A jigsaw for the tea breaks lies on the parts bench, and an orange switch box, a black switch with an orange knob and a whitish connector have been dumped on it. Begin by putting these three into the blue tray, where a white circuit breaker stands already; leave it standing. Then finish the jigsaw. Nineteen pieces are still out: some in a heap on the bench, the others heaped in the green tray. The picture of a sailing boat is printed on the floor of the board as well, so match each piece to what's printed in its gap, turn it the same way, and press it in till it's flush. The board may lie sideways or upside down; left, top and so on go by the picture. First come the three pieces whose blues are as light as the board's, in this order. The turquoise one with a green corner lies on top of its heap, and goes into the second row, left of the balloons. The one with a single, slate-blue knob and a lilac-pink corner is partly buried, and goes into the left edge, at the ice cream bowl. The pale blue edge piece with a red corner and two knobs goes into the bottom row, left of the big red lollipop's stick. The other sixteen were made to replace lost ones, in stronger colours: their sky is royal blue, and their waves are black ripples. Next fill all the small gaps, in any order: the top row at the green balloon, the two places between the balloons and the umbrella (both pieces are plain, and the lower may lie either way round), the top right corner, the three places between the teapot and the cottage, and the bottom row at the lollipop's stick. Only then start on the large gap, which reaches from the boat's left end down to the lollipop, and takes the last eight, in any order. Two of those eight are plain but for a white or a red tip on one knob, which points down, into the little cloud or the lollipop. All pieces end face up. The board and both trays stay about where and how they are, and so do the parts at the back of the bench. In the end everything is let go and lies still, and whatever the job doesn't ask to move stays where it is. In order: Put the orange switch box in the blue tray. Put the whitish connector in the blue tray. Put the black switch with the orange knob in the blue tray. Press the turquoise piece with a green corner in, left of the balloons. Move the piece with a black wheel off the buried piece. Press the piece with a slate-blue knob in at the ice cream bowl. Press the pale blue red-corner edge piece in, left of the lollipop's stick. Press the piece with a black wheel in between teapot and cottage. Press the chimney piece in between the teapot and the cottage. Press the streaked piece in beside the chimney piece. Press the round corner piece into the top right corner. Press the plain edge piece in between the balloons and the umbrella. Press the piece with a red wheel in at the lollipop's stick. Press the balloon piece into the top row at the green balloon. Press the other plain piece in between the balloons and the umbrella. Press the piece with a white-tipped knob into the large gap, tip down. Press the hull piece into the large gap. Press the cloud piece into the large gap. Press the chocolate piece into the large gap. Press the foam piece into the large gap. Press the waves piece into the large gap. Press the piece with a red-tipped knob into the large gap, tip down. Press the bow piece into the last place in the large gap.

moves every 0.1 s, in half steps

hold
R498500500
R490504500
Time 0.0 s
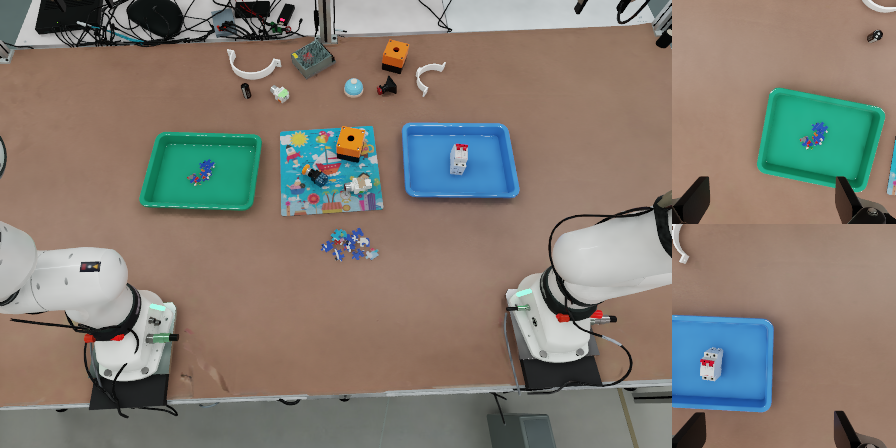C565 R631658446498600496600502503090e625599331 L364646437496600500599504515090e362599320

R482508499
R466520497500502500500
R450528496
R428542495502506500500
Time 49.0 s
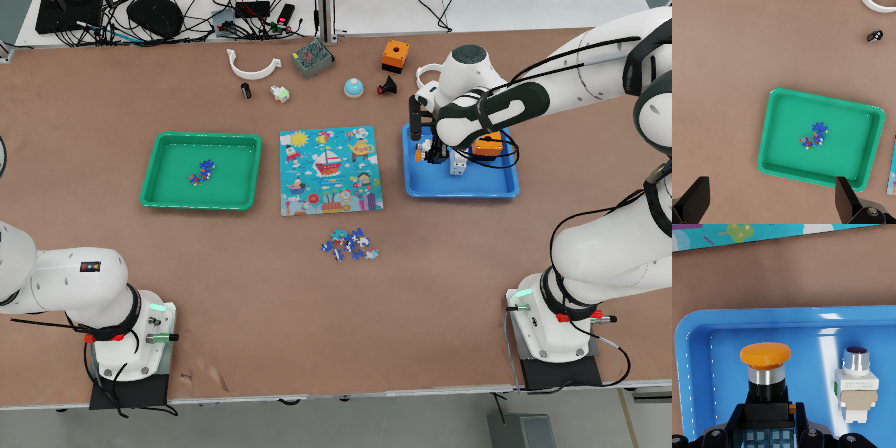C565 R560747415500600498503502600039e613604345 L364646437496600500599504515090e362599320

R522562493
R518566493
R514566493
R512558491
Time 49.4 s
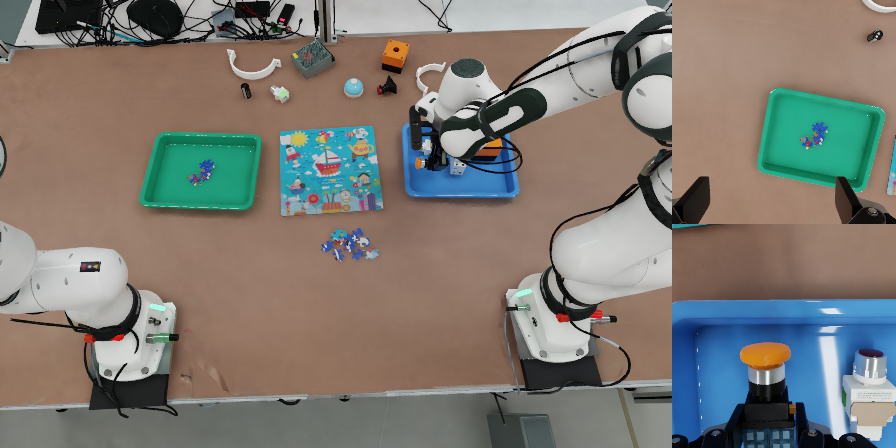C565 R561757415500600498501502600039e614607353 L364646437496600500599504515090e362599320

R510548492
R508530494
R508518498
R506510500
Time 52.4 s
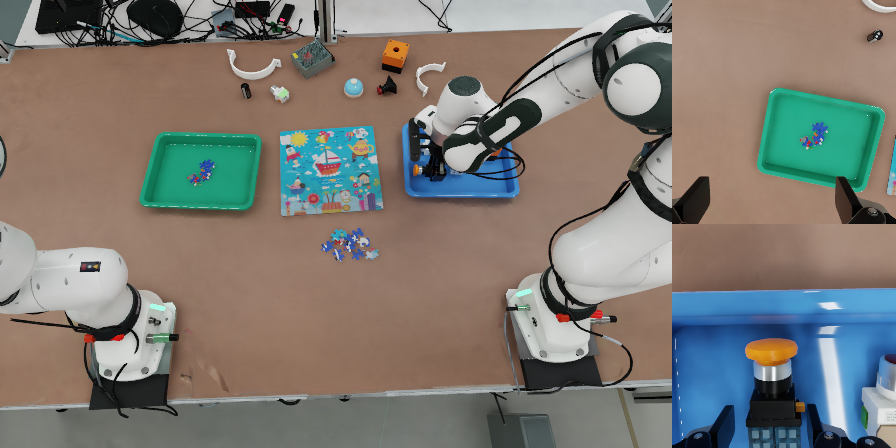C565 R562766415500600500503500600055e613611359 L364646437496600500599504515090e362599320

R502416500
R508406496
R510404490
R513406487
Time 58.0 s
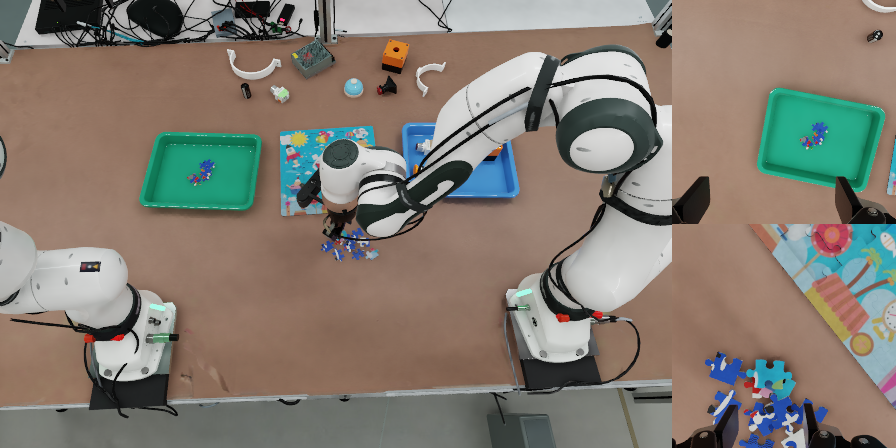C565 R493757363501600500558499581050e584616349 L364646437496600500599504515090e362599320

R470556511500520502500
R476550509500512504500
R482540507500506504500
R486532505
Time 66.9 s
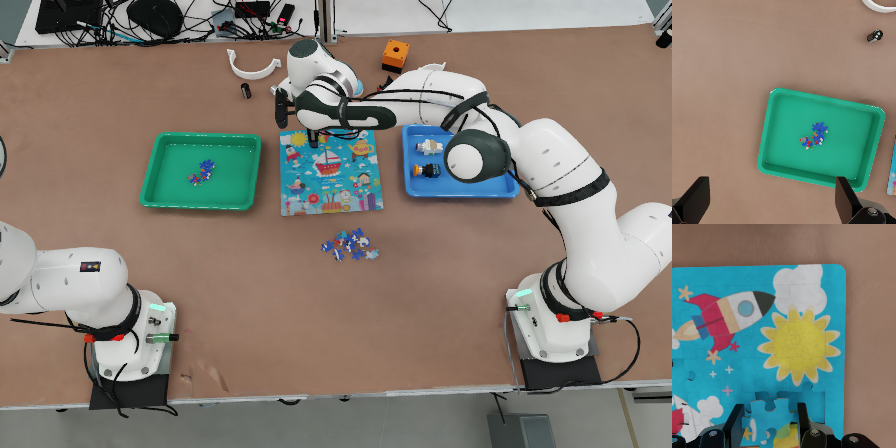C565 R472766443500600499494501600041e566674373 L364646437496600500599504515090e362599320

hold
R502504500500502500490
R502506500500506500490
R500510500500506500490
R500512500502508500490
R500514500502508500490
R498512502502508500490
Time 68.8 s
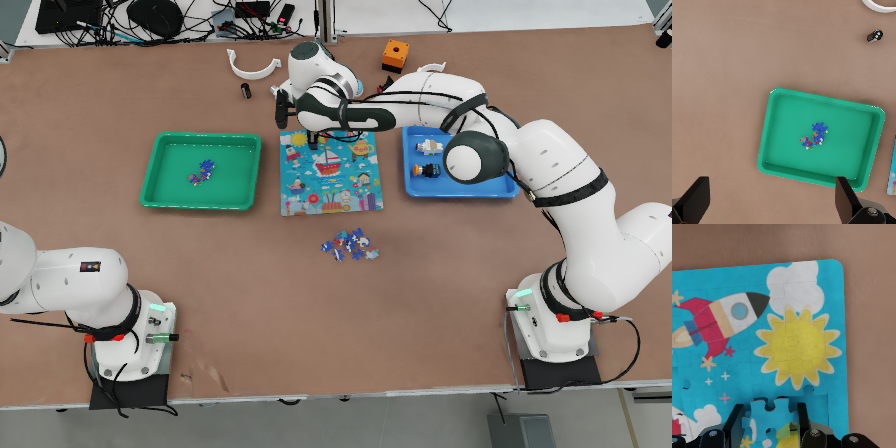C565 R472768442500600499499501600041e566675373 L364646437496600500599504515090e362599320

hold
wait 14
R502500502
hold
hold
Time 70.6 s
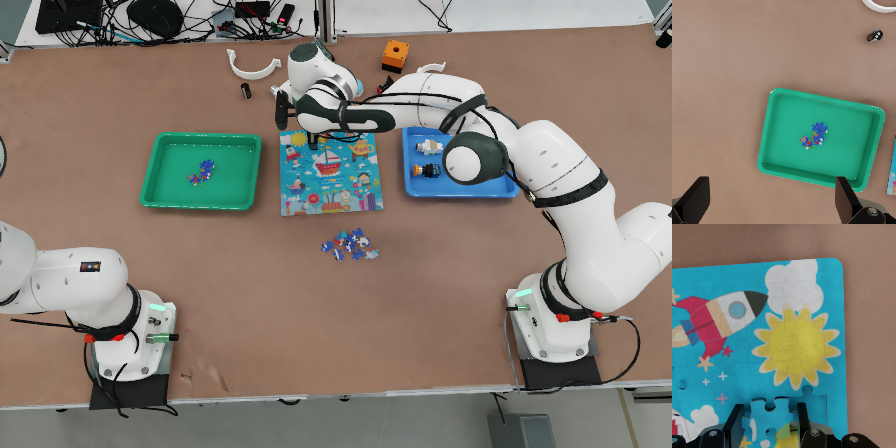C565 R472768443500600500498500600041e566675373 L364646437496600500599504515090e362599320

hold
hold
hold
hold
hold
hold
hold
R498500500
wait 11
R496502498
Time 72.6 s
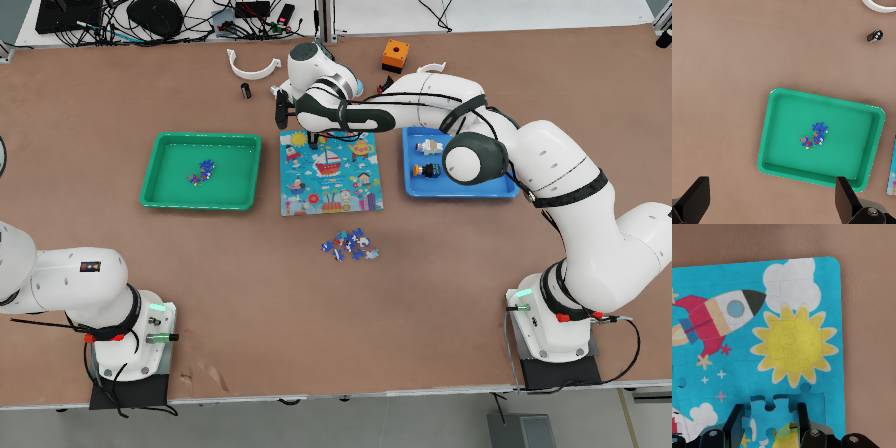C565 R472768443501600500499500600041e566676373 L364646437496600500599504515090e362599320

hold
hold
hold
hold
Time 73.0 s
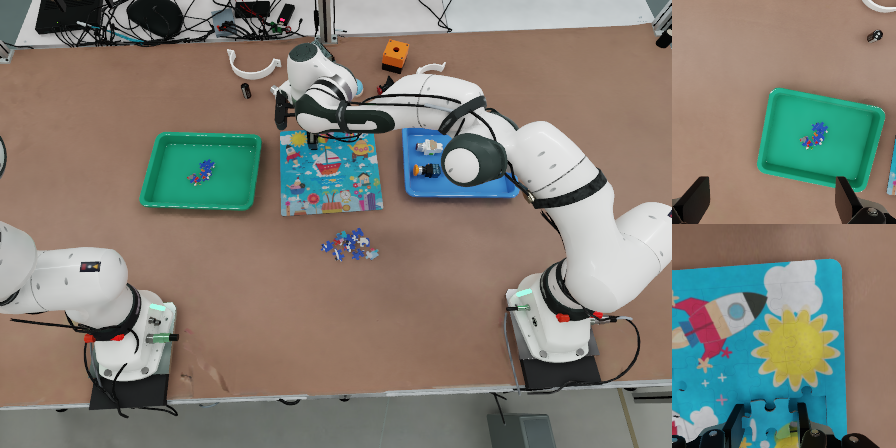C565 R472768443501600500499500600041e566676372 L364646437496600500599504515090e362599320

hold
hold
hold
R500500498
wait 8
R500502500500498500514
R500502500500498500507
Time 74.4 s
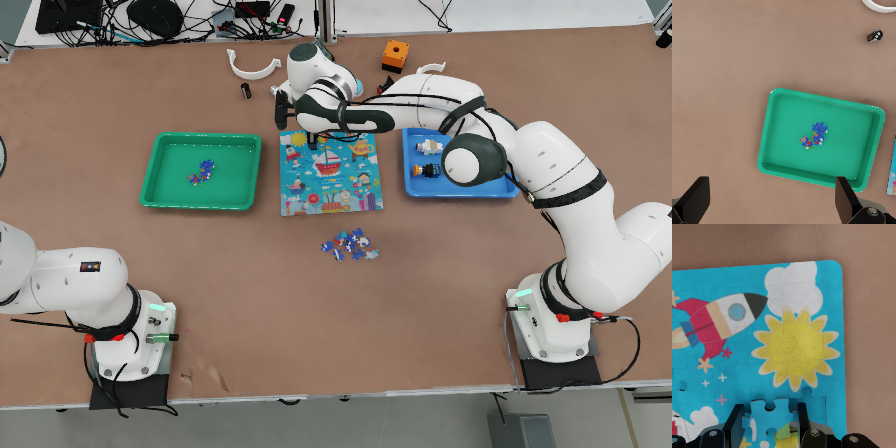C565 R472768443500600500498500600046e566676372 L364646437496600500599504515090e362599320

R500502500500500500507
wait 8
R500496500
R500492500
R500488500
R500484500
R500484500
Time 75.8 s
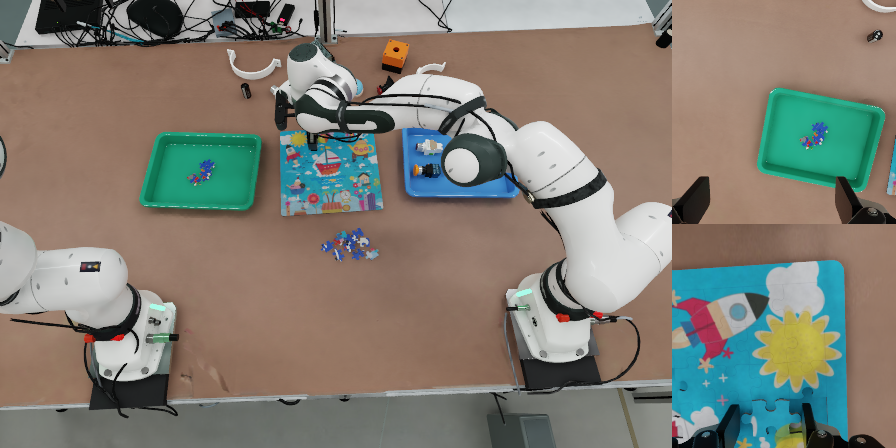C565 R472768443500600500498500600048e565676372 L364646437496600500599504515090e362599320

R500484500
R502486500500500500460
R502488500500500500460
R502492500500500500460
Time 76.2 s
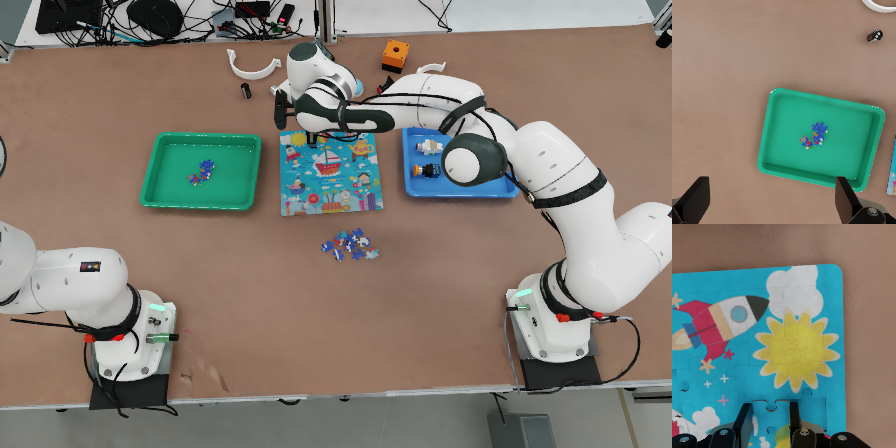C565 R471767443500600500498500600023e565676372 L364646437496600500599504515090e362599320

R504496500500500500475
R506502500500500500491
R506504500
R504506500e500502500
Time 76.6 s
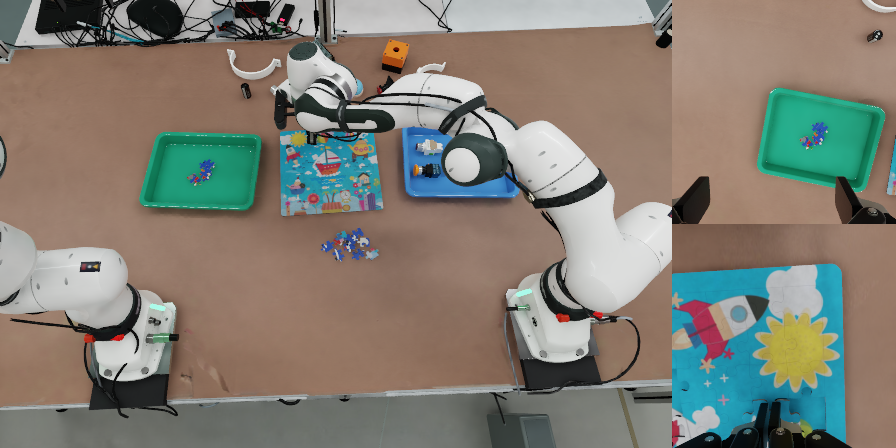C565 R471767443500600500498500600006e566676372 L364646437496600500599504515090e362599320

R504508500e500504500
R504508500
R504510500e500506500
R504510500e500506500
R502510500e500506500
R502510500e500506500
R502510500
R502510500
R502510500
R502510500
R502510500
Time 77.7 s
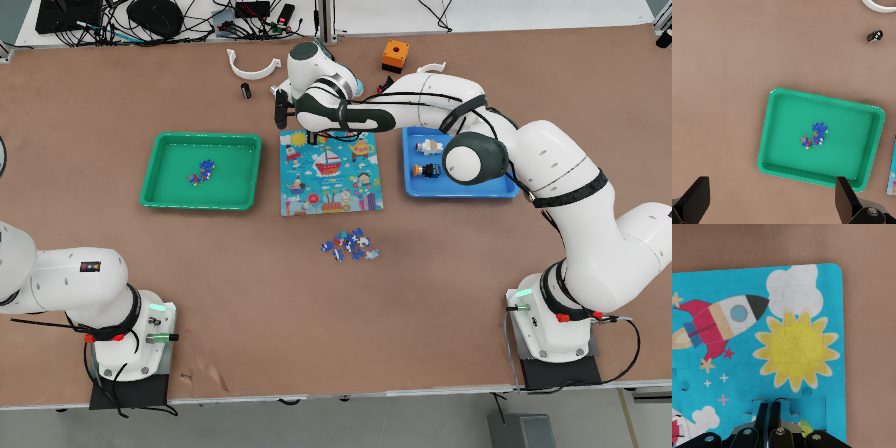C565 R471768443500600500498500600006e566676373 L364646437496600500599504515090e362599320

R502510500
R502510500
R502510500
R502510500
R502510500
R502508500
R500506498
R500508498500494498494e496510496
R500510498500488498514e496512496
R500510498500502498500
R502510500500518498500
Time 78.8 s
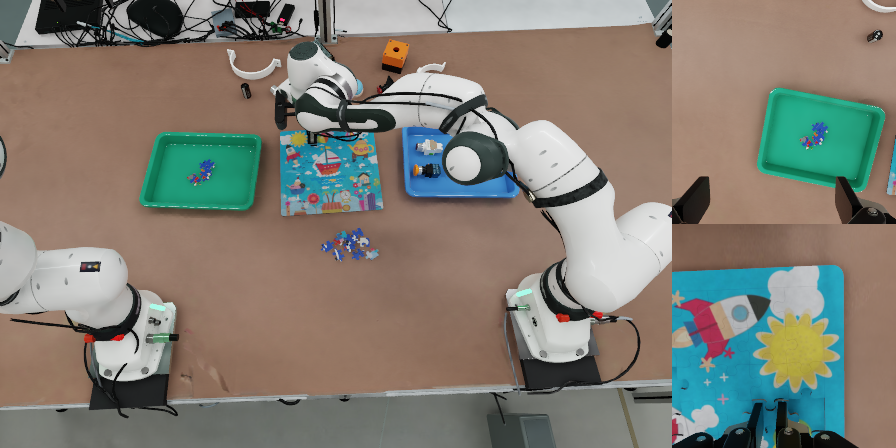C565 R471767443500600500497500600017e566676373 L364646437496600500599504515090e362599320

R500512498500512498491
R500510498500500498486
R500510498500496498487
R502508500
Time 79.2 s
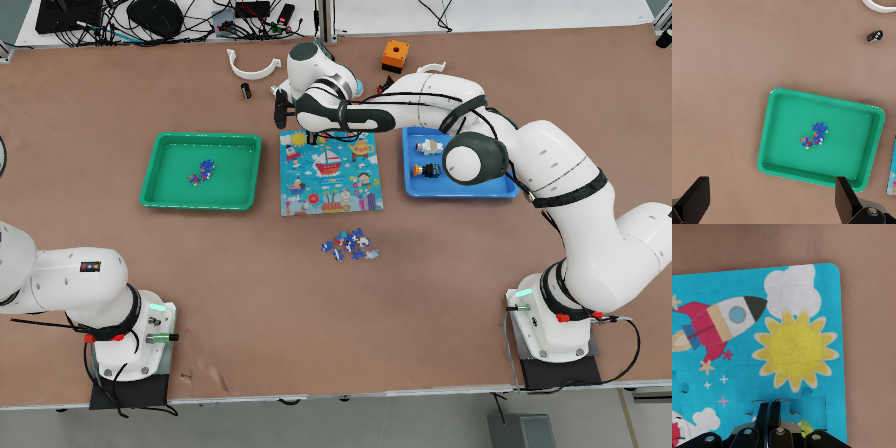C565 R471767443500600500499500600005e566676373 L364646437496600500599504515090e362599320

R502508500
R502508500
R502508500
R502508500
R502508500
R502508500
R502508500
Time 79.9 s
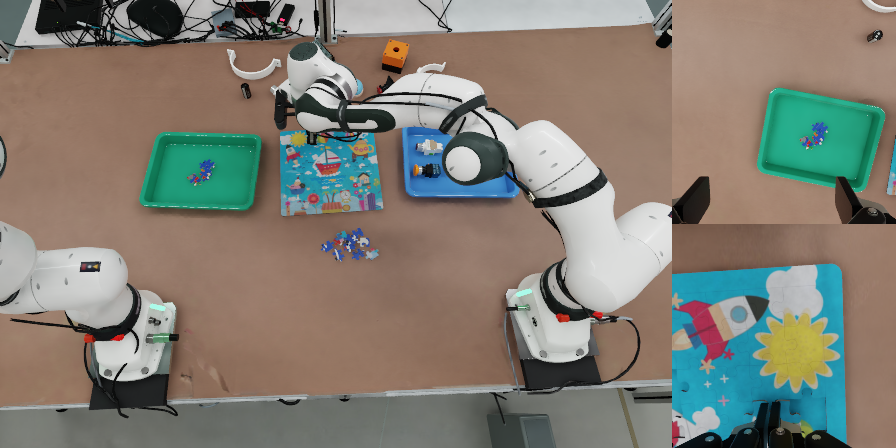C565 R471768443500600500498500600005e566676373 L364646437496600500599504515090e362599320

R502506500
R502506500
R502506500
R502506500
R502506500
R502506500
R500498500
R500490498
R500484498
R500478498
R500470500
R502460500
R502456500
R500450500
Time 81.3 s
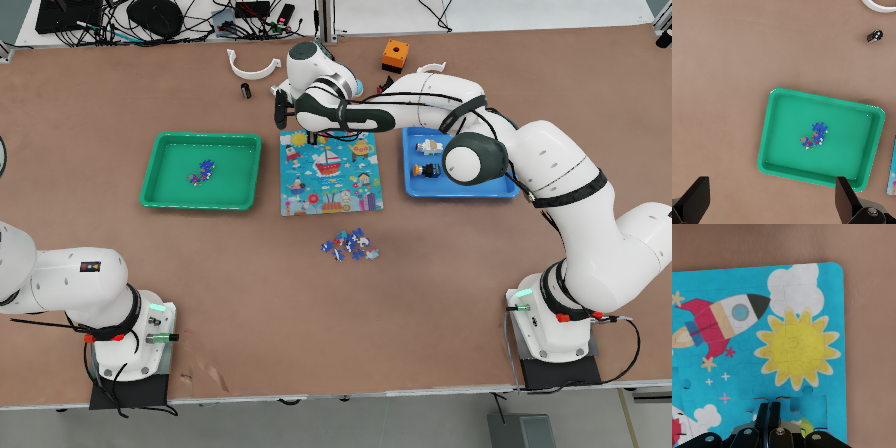C565 R472767442500600500498500600005e566676373 L364646437496600500599504515090e362599320

R500452500
R500456500
R500462498500500500529
R500466498500500500529
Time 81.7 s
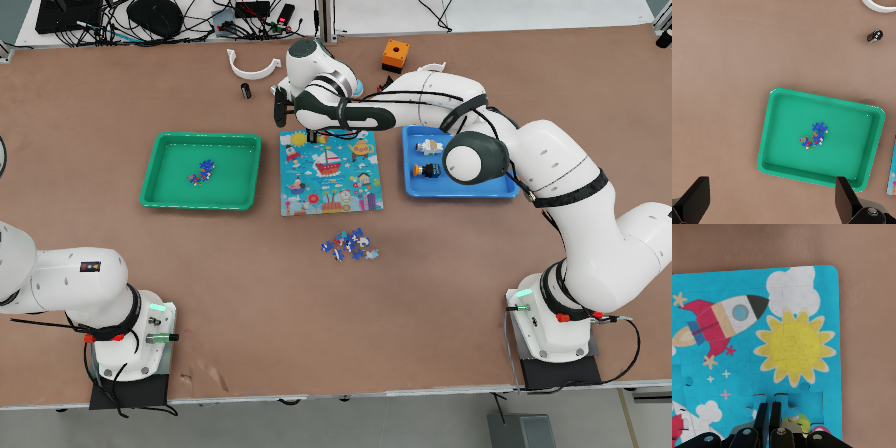C565 R471765443500600500498500600013e566675372 L364646437496600500599504515090e362599320

R500466498500500500528
R500466498500500500515
R500470496
R502478494
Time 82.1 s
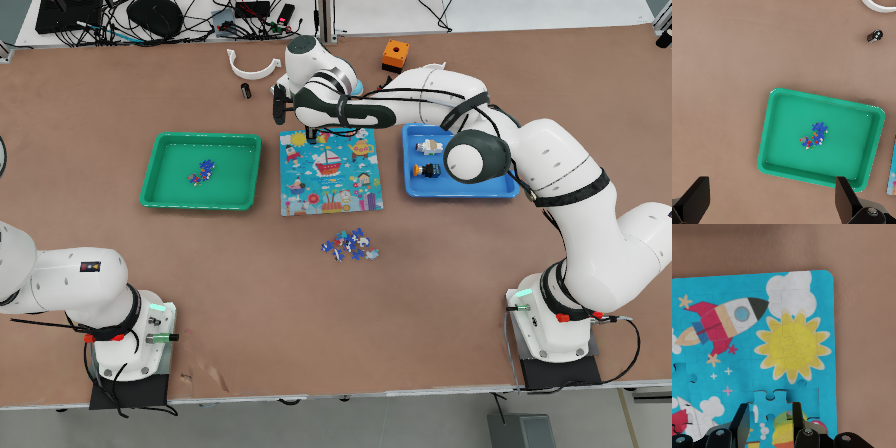C565 R471762443500600501497499600034e566673372 L364646437496600500599504515090e362599320

R502490494
R504500496
R504506498
R502506500
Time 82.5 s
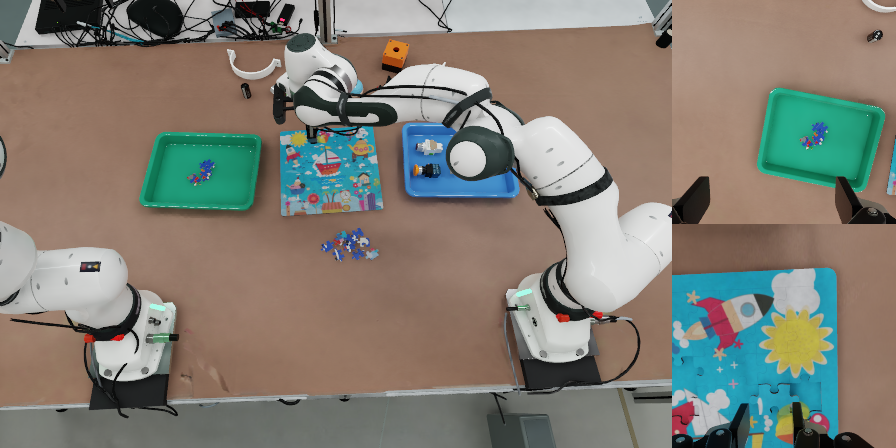C565 R472761443501600500496500600034e566671373 L364646437496600500599504515090e362599320

R496504500
R492500500
R490500500
R490500500
R490500500
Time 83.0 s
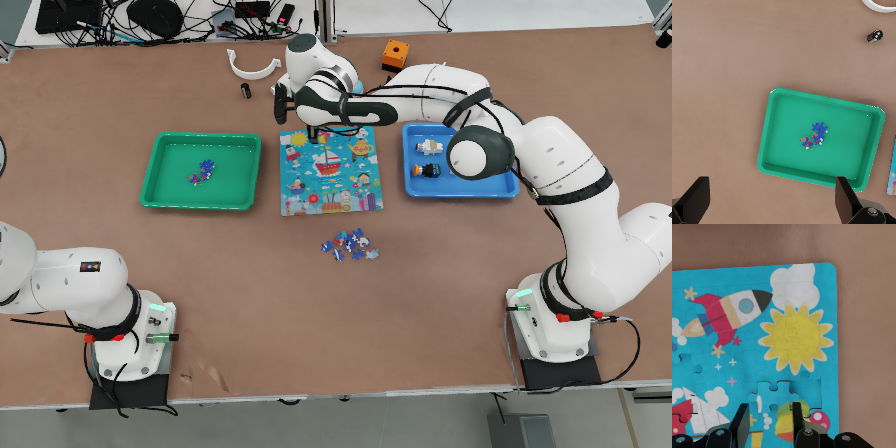C565 R473761443502600500497500600034e567671373 L364646437496600500599504515090e362599320

R490500500
R492500500
R494500502
R496500502
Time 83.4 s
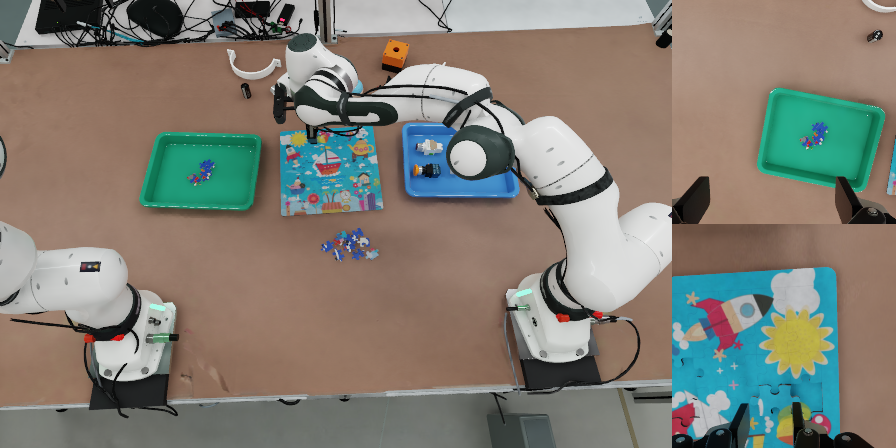C565 R472761442501600500498500600034e567671373 L364646437496600500599504515090e362599320

hold
hold
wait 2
R500504500
R500504500
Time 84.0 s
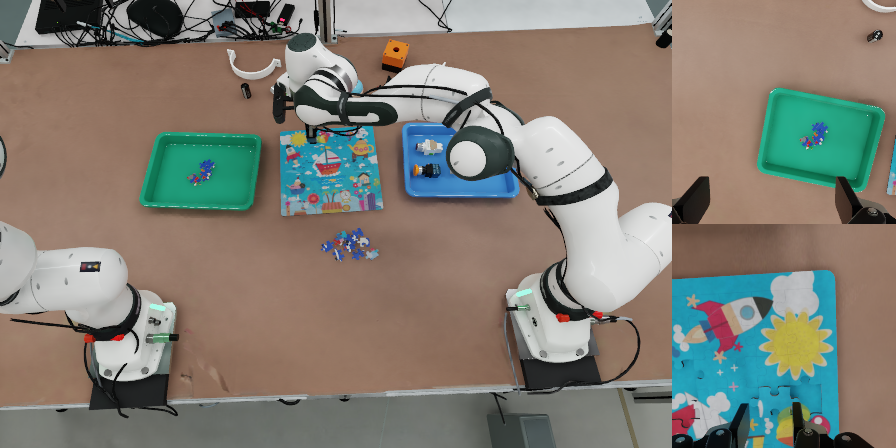C565 R471761442500600500498500600034e566671373 L364646437496600500599504515090e362599320

hold
hold
hold
hold
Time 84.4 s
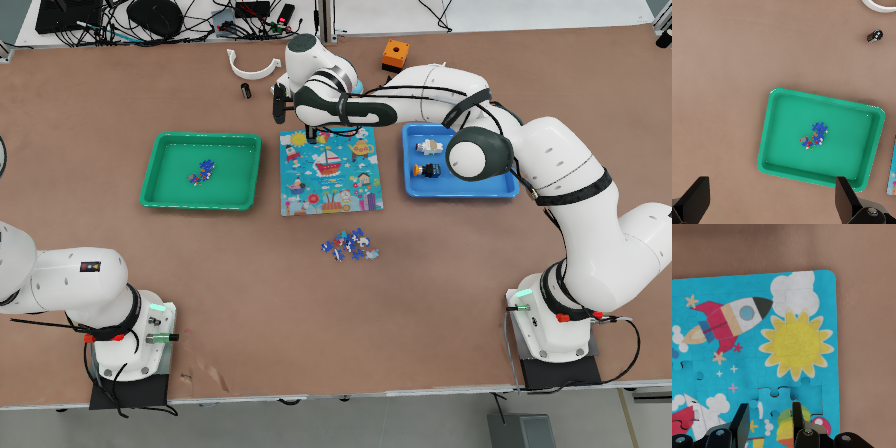C565 R471761442500600500498500600034e566672373 L364646437496600500599504515090e362599320

hold
hold
R502510500500500500485
R504518500500500500485
R504528500500500500472
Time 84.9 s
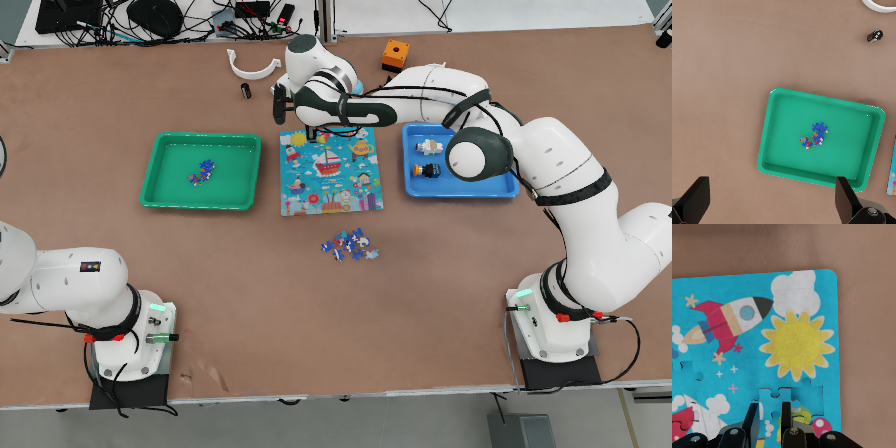C565 R471762442500600500498500600020e566672373 L364646437496600500599504515090e362599320

R504532502500500500486
R504528504500500500487
R504520506
R502512508
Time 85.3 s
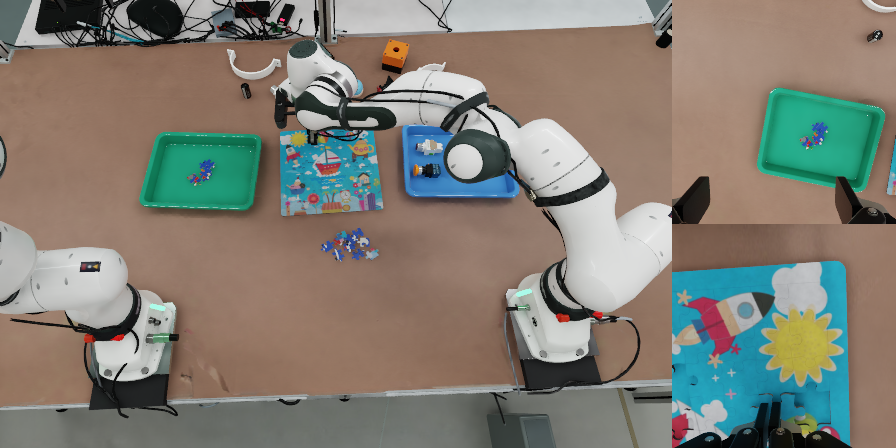C565 R472766442501600499498501600006e566674373 L364646437496600500599504515090e362599320

R500506508
R500506506
R498508506
R498510504
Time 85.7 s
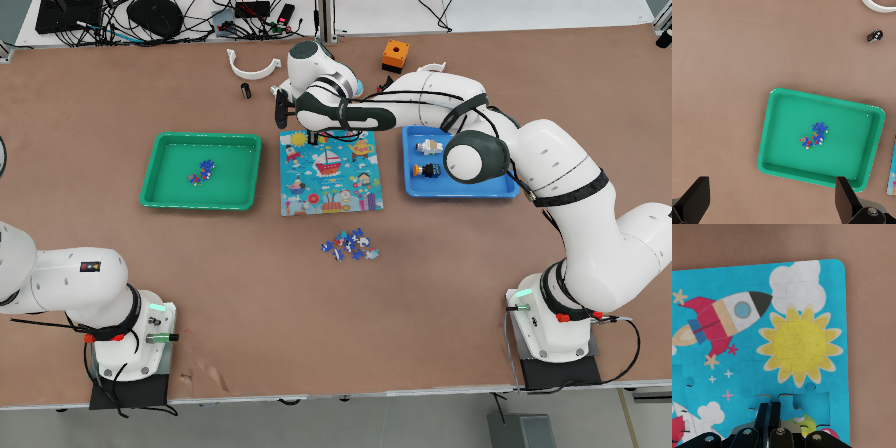C565 R472767442500600499499501600006e566675373 L364646437496600500599504515090e362599320

R498510504
R500510506
R500510506
R502510506
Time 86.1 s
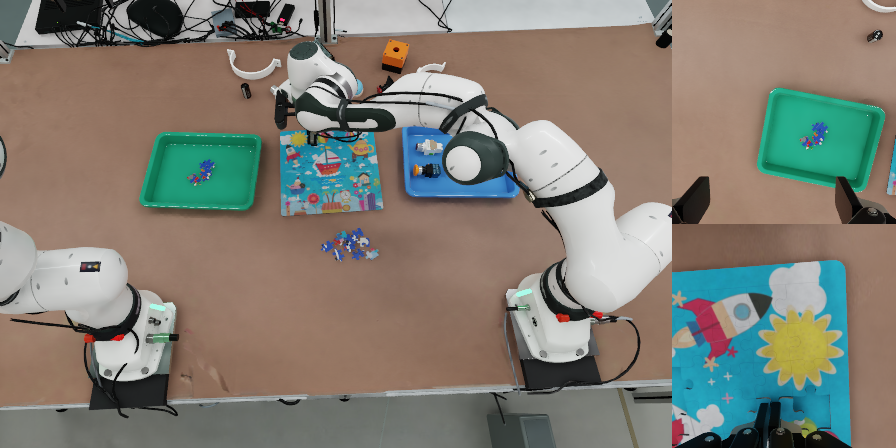C565 R472767442500600499499501600006e566676373 L364646437496600500599504515090e362599320

R502510504
R502510504
R502510504
R502510504
R502510504
R502510504
R502508504
R502508504
R502508504
R502508504
R502508504
R502508504
R502508502
R500506498
R500508498502492500494
R500510498502484500514
R502510498502498500500
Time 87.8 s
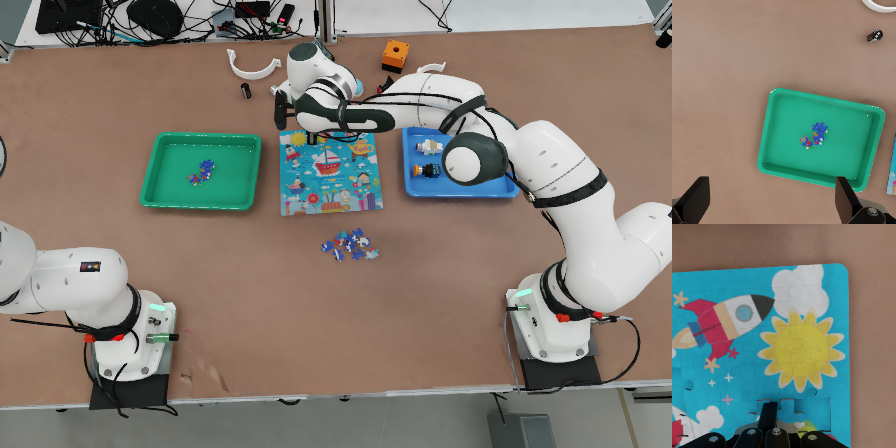C565 R471768443499600500497500600008e566676373 L364646437496600500599504515090e362599320

R504510498500516498500
R506512490498510498491
R507512486496500496486
R507510486496496496486
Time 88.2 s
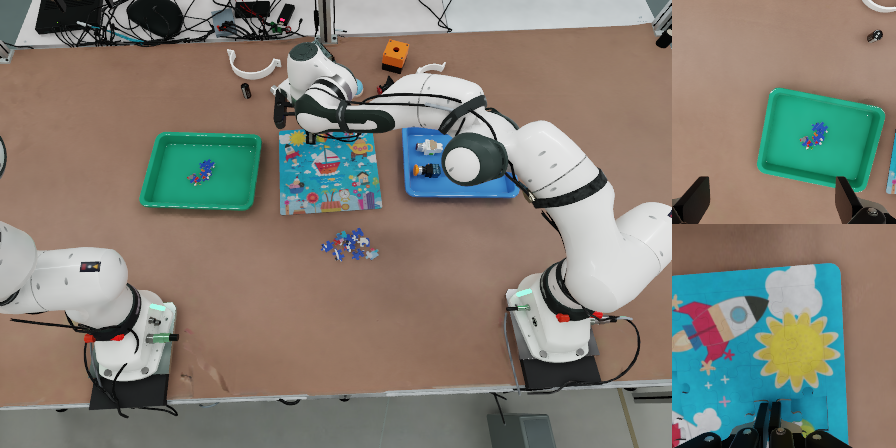C565 R471768443499600501499499600006e566676372 L364646437496600500599504515090e362599320

R508508490e502494502
R510508490e504494504
R510508490e504494504
R510508490
R510508490
R510508490
R510508490
R510508490
R510508490
R510508490
R510508490
R510508490
R510508490
R510508490
R504498494
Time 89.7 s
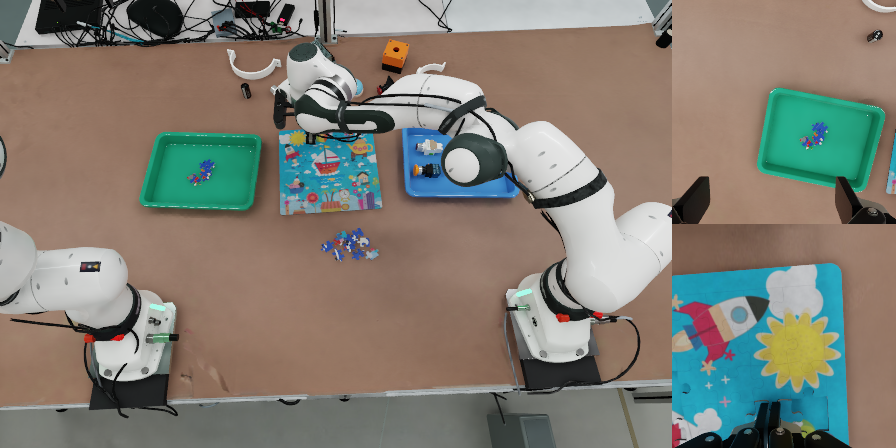C565 R470768443499600501499499600005e565676372 L364646437496600500599504515090e362599320

R500490498
R500486498e492516492
R500484498e496504496
R500474500e506478504
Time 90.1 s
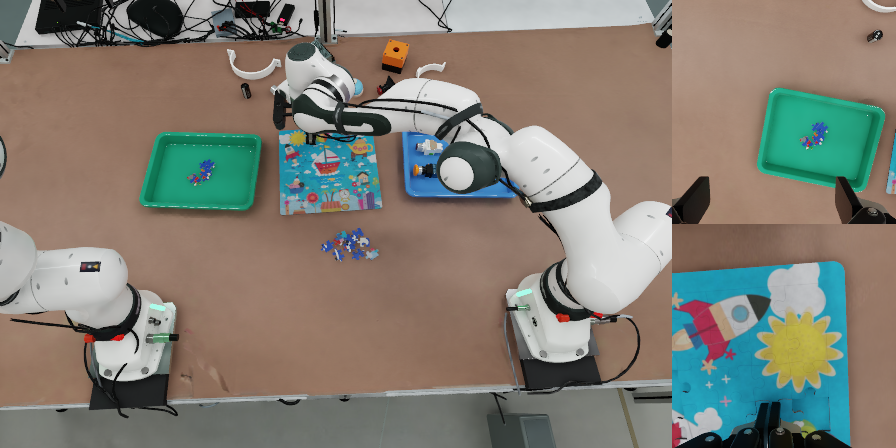C565 R471768443501600500499500600005e564679371 L364646437496600500599504515090e362599320

R504466496
R508460496e517446517
R510454494e521436519
R512454495
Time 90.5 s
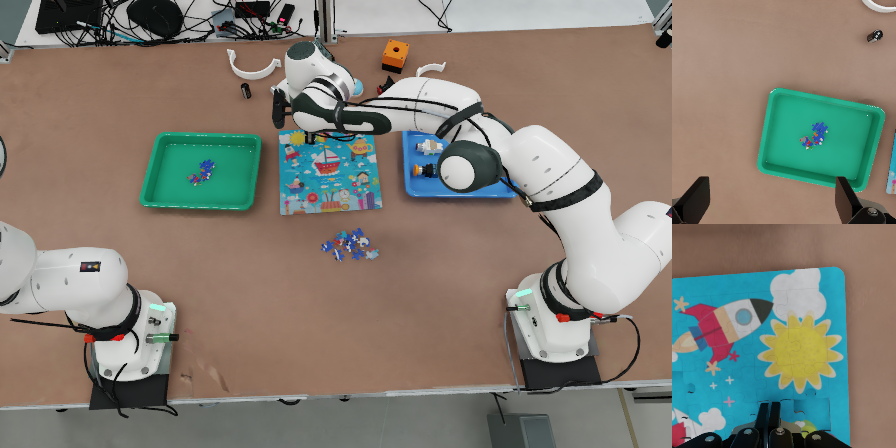C565 R470766443500600500499500600005e564678371 L364646437496600500599504515090e362599320

R514456495
R514462497500498498529
R512468495500498498529
R510474496502498498528
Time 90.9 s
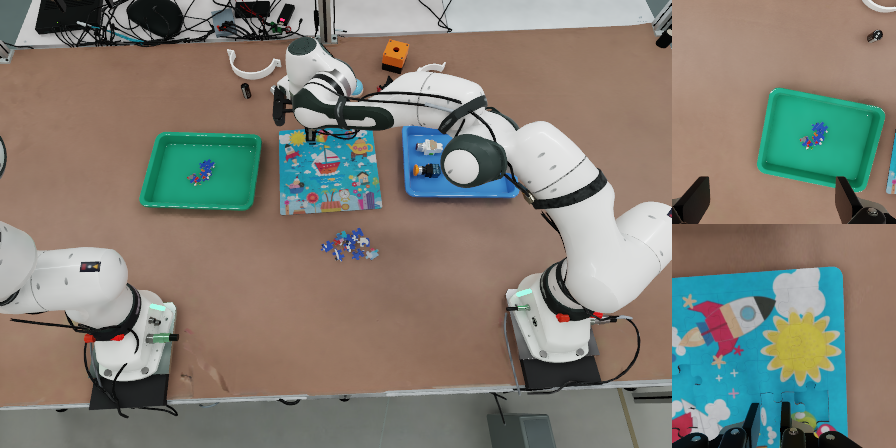C565 R471764442500600499498501600026e565675372 L364646437496600500599504515090e362599320

R508476496502500498515
R508476496
R510474498
R510478498
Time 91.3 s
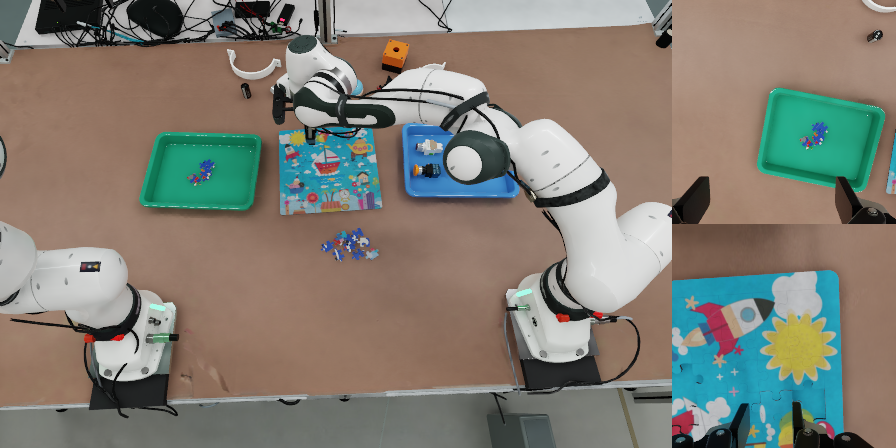C565 R470762443499600500498500600034e566673372 L364646437496600500599504515090e362599320

R510488494
R509504488
R507514488
R502516492
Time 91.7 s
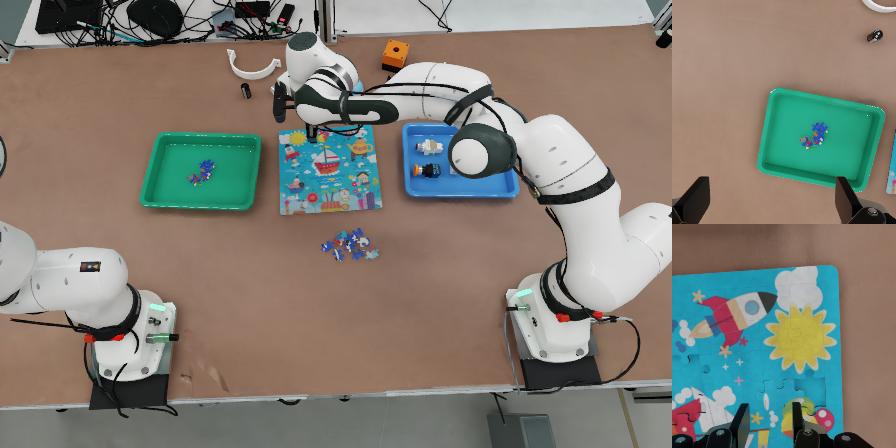C565 R472760442501600500498500600034e567669373 L364646437496600500599504515090e362599320

R500510498
R498504504
R496500506
R496500506
R496500506
R498500504
R498502504
R498502504
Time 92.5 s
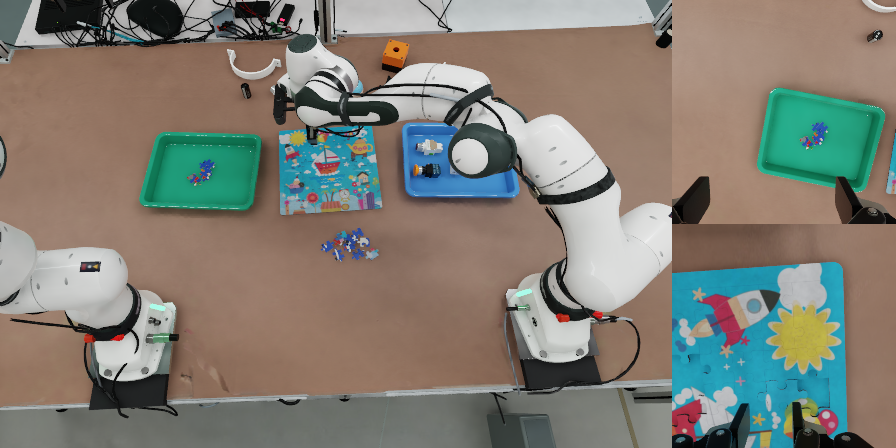C565 R472761442501600500498500600034e567669373 L364646437496600500599504515090e362599320

hold
hold
hold
hold
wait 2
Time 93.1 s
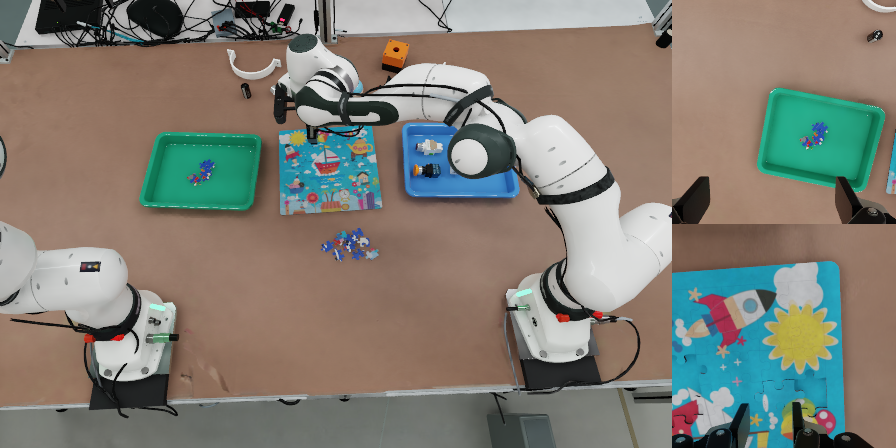C565 R472761442500600500499500600034e567670373 L364646437496600500599504515090e362599320

R496498498
R496498498
R498498496
hold
